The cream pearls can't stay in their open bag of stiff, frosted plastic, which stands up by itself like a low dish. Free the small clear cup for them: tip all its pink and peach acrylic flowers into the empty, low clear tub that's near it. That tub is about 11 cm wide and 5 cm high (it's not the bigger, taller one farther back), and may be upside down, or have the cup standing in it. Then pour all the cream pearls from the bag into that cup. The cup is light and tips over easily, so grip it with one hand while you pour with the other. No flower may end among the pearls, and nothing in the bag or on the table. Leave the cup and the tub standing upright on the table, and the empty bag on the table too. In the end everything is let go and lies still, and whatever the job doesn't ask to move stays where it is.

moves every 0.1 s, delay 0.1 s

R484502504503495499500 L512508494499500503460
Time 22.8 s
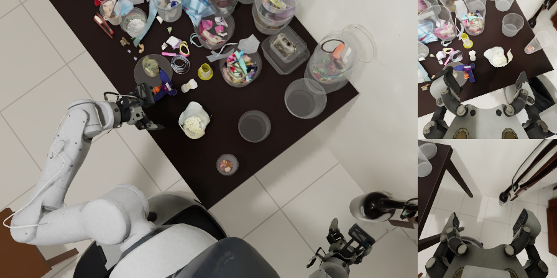C583 R609822218553561559574500433121e524814129 L460819315575561525534498406121e383776227

R468505508506490498500 L525516487497500506460
R448511511509484497500 L542524477495502509460e498501516
R437513514511480496500 L550530473495503511460e500505525
R431517513510479496500 L554532469495504512467
R431517513510479497500 L555531469494503511481
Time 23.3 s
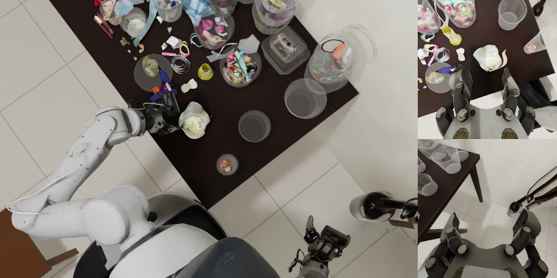C583 R589824224540546580589502454121e514810118 L475830308564574522535497407058e384778234

R431517513510479497500 L547524474495503509494
R432517513510479496500 L537518480497503506500
R432516513510478496500 L520508490499502503500
R432516513510478496500 L508502496
R434516514511479496500
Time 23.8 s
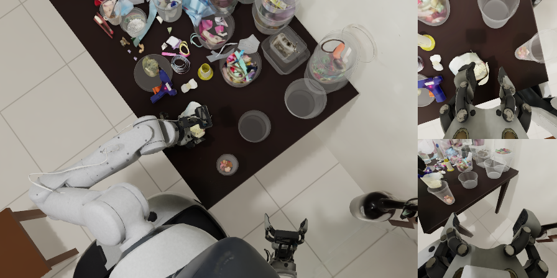C583 R555830232509524597600499491121e509804107 L492840298555582516533496406046e389785247

R434515515511479497500
R442515521509482497500
R449514526507485497500
R458513534506489498500
R465513540505492498500
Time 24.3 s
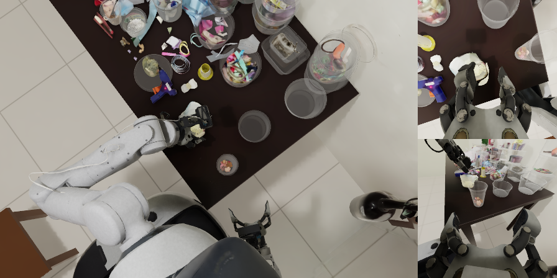C583 R527837242479509597597492521121e515807111 L492840298555582516533496406046e390785247

R477510538503496499500
R486507533
R494503519
R498500507
hold
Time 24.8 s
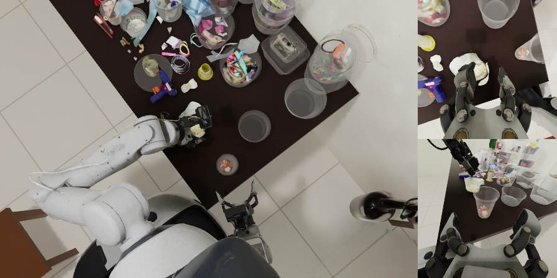C583 R518841256474505596596490526121e516813124 L492840298555582516533496406046e390785247

hold
hold
R497502508500499500483 L500509500
R494503515500499500483 L500518500
R491502523501499500489 L500526499499500500500
R490502528 L500529498
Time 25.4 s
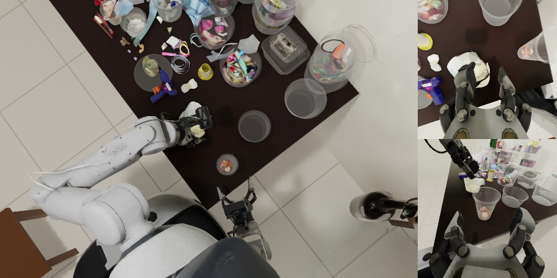C583 R517842259473506596596490527106e516814128 L492845299554582516533496406046e390786247

R490500530 L500525498
R490498530 L501520498
R492498524 L502510499
R494498519 L501503499
R497499510
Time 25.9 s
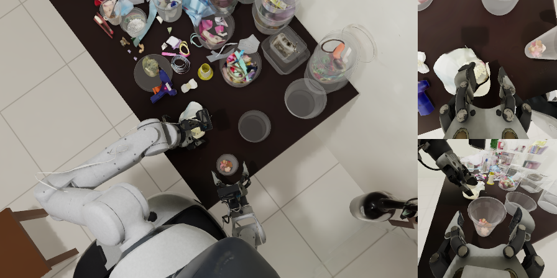C583 R513843272473505596596490527105e516815139 L491854298554583516533496406046e392788246

R499499504
hold
hold
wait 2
R499499500500500500460 L500500500500499500460
R499499500500500500460 L500500500499499500460
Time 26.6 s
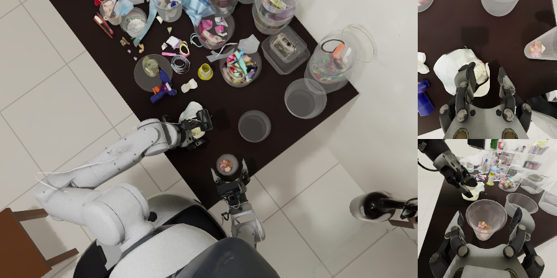C583 R512843274473505596596490527099e516816141 L492854298554582516533496406039e392788246

R500499500500500500460 L500500500500500500468
R500500500500500500460 L500500500500500500488
R500500500500500500460 L500500500500500500494
R500500500500500500460 L500500500500500500494
L500500500500500500495
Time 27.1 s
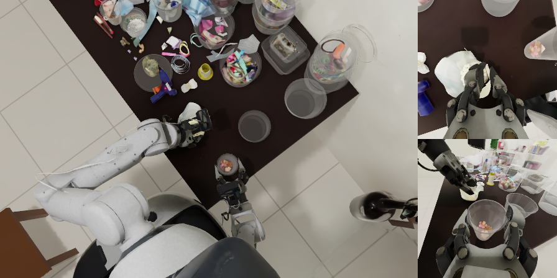C583 R512843274473505596596489527075e515815141 L492854298555582516534496406007e392788246

R500488500
R500476500
R501461500
R501455499
R510459507501501496490
R519468516501502492490
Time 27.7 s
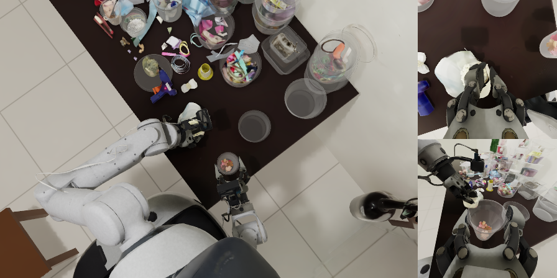C583 R512828274473506596595489528075e514815140 L492854298555582516534496406006e392788246

R535482530500503486490
R545492539500503483490
R552498543499504481490
R552499544499504480490
R547499541500503479490
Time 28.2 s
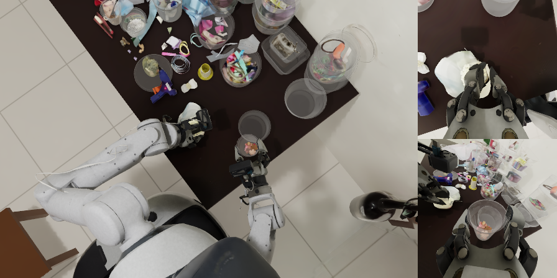C583 R531824290481514597590464523075e524815153 L492854298555582516534496406006e392788246

R541500538501502478490
R532503531501500476490
R525505525501499475490
R516508517502497473490
R510510511503495472490
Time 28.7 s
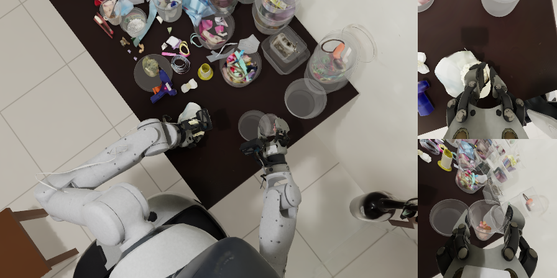C583 R548825306490518598568430520075e540810168 L492854298555582516534496406006e392788246

R505511506502495476490
R503509503501497481490
R501505501500498490490
R501502500
hold
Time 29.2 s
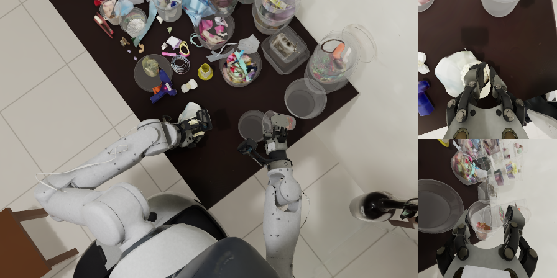C583 R550829308490519598542412521075e546807170 L492854298555582516534496406006e392788246

hold
hold
R497504499501499493490
R492507498502497486490
R490512499502495478490
R492514500503495473490
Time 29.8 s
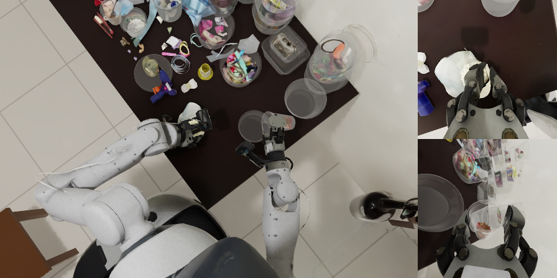C583 R548831308490518598528406520075e548806170 L492854298555582516534496406006e392788246

R493513500503495473490
R493512499502495475490
R495507499502496479490
R495504499502496482490
R495502500502497482490e516490504
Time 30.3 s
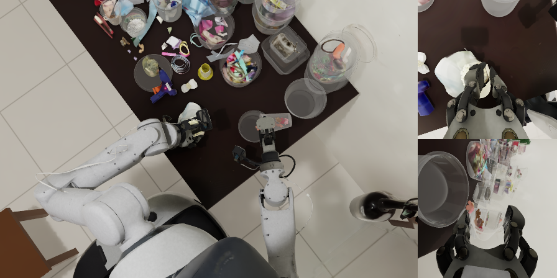C583 R545836308489518598484403516075e552804171 L492854298555582516534496406006e392788246

R496502500502497482490e519488505
R495501499502496481490
R495499498502496482490
R494498498502496483490
R494496499502496483490e518484507
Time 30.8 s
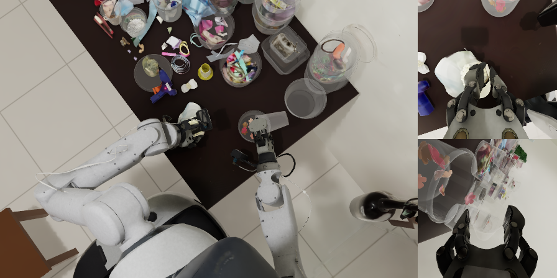C583 R542836307490518598453412511075e558800173 L492854298555582516534496406006e392788246

R494496499502497482490e521481509
R494494498502496480490
R495495498502496485490
R496495499502497489490
R499498499501499494490e509489506
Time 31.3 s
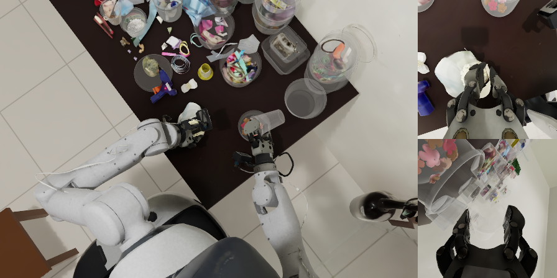C583 R540835307489519598429429506075e564794175 L492854298555582516534496406006e392788246

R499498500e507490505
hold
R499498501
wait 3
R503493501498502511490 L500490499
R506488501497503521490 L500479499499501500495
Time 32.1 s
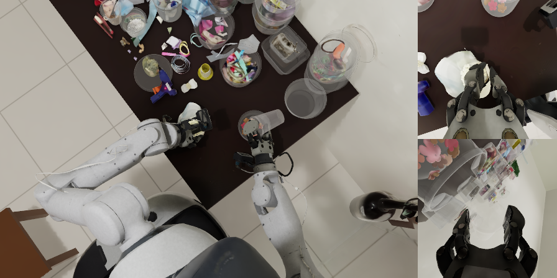C583 R540834307489519598429430506075e566792176 L492853298554582515534495406006e391787246

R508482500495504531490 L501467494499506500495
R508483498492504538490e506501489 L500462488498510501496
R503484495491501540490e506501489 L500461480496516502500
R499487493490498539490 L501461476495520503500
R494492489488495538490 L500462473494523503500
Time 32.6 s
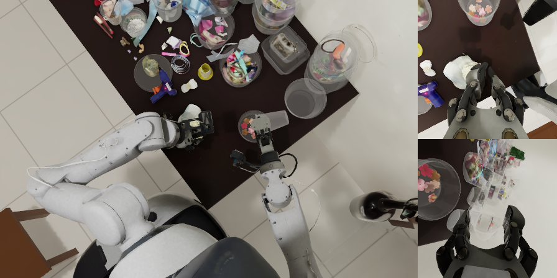C583 R540827306479523595483403519075e568793172 L492837291554584500517489402000e389783252

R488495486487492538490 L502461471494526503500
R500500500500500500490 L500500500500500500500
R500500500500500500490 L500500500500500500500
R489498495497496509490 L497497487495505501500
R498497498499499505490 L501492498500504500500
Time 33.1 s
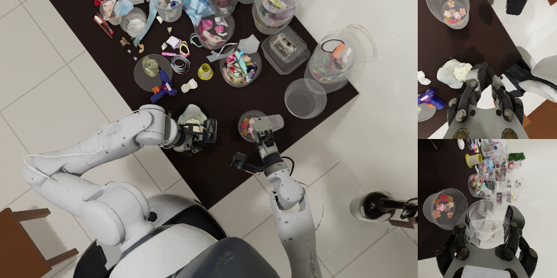C583 R537825303465524591513405530075e568794170 L491828282550585483497482402000e388778259

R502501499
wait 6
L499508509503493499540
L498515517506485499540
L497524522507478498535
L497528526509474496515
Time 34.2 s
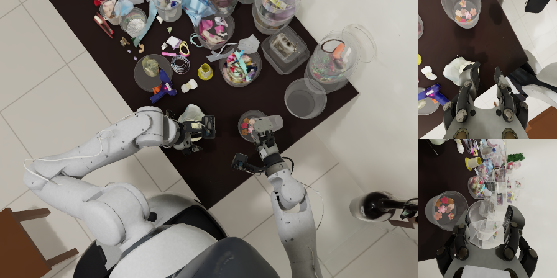C583 R537825302465524591515406530075e568794170 L491831288553585496510489401035e388780256

L496532519506479497505
L497533509502487498500
L498534503501494500500
L499534499
L501527498
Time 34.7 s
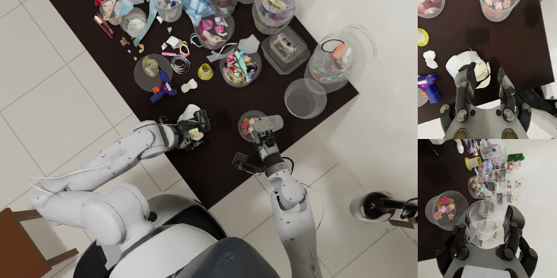C583 R537825302465524591515406530075e568794170 L490847296554582517535497406044e390786243

L501522498
L501511499
L500504499
hold
hold
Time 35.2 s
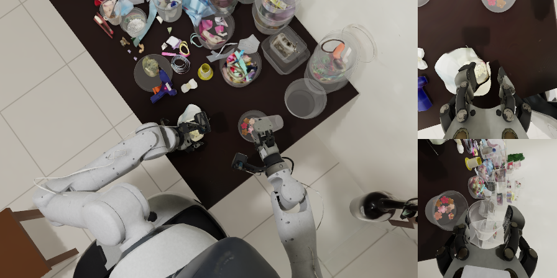C583 R537825302465524591515406530075e568794170 L490854296553583517535497406044e391788242

L501500499500500499460
L501500499500500499460
L500501499499500500469
L499501499499500500489
L499501500500500500494
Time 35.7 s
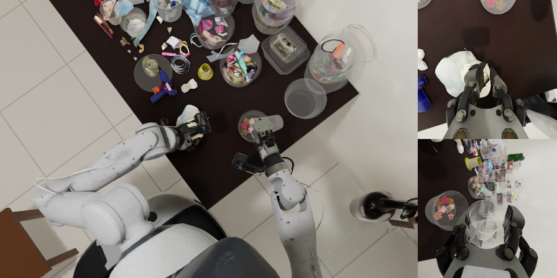C583 R537825302465524591515406530075e568794170 L490854296554582517535496406007e391788242

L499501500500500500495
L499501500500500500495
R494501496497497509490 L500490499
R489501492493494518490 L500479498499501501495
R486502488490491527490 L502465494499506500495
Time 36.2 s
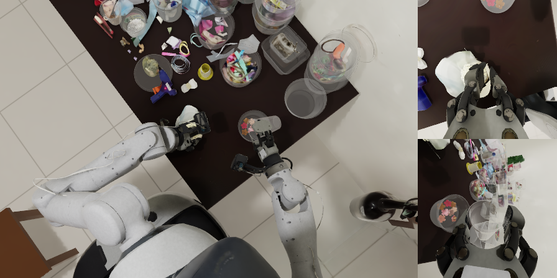C583 R535825301460523588522409534075e568794170 L490852295554583516535495406006e390787243

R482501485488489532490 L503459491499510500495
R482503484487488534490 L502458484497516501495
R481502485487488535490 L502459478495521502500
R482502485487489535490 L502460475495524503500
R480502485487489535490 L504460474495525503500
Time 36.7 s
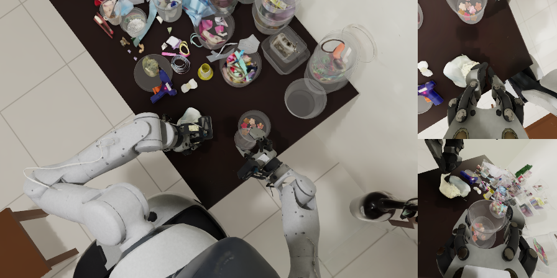C583 R525825292432508572557444560075e564796172 L490833286553585494509487401000e387781251

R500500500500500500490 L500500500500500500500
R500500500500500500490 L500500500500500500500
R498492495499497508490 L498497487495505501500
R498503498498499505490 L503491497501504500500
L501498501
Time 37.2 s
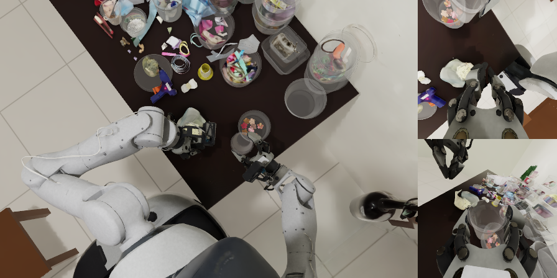C583 R523825289426499568562460567075e561796175 L490828281549585483497483402000e387778259

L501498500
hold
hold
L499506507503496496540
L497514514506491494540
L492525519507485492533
